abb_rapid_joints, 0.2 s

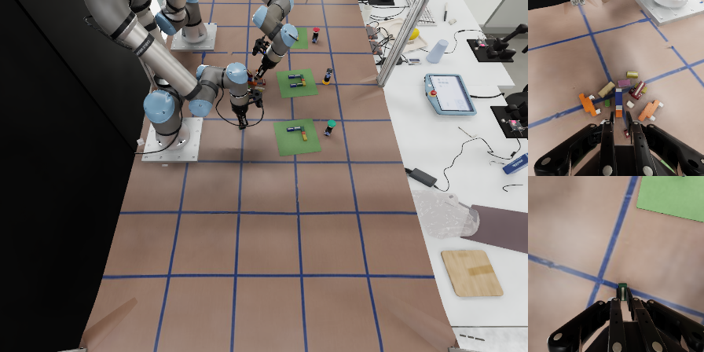R joints 79 -96 149 -144 -91 -31, 309 -298 20, 0 0 -100, 35 -94 0, 15. L joints -120 -122 -89 -88 87 -187, 375 -16 62, -46 19 -87, 37 93 0, 25. Camera 416 -1107 1033, 0 47 -88, 100 1 0
T_ROB_R: MoveAbsJ [79.1,-95.8,149.4,-144.4,-90.5,-31.0], vmax, fine, tool0;
T_ROB_R: g_MoveTo 14.5;
T_ROB_L: MoveAbsJ [-120.2,-121.6,-88.9,-88.2,86.7,-187.4], vmax, fine, tool0;
T_ROB_L: g_MoveTo 24.6;

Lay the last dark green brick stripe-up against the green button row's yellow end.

T_ROB_R: MoveAbsJ [79.1,-96.9,148.8,-142.7,-90.5,-31.1], vmax, fine, tool0;
T_ROB_R: g_MoveTo 14.0;
T_ROB_L: g_MoveTo 24.3;
